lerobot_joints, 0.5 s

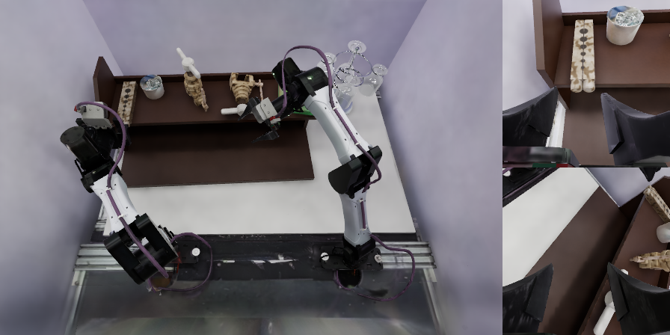R joints 32 125 140 -88 -62 -103, 311 52 296, -36 82 -44, 68 56 47, 74. L joints 40 64 44 7 34 8, 332 469 263, 98 9 -18, 9 -100 -4, 58. Camera -167 39 971, 46 0 -89, 3 -100 2
{"right_j1.pos": 32.4, "right_j2.pos": 124.5, "right_j3.pos": 140.2, "right_j4.pos": -88.4, "right_j5.pos": -62.3, "right_j6.pos": -103.2, "right_grip.pos": 86, "left_j1.pos": 39.7, "left_j2.pos": 63.5, "left_j3.pos": 44.5, "left_j4.pos": 7.3, "left_j5.pos": 34.0, "left_j6.pos": 8.3, "left_grip.pos": 67}

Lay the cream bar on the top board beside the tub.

{"right_j1.pos": 32.4, "right_j2.pos": 124.5, "right_j3.pos": 140.2, "right_j4.pos": -88.4, "right_j5.pos": -62.3, "right_j6.pos": -103.2, "right_grip.pos": 86, "left_j1.pos": 39.7, "left_j2.pos": 63.9, "left_j3.pos": 44.6, "left_j4.pos": 3.1, "left_j5.pos": 34.1, "left_j6.pos": 8.6, "left_grip.pos": 67}
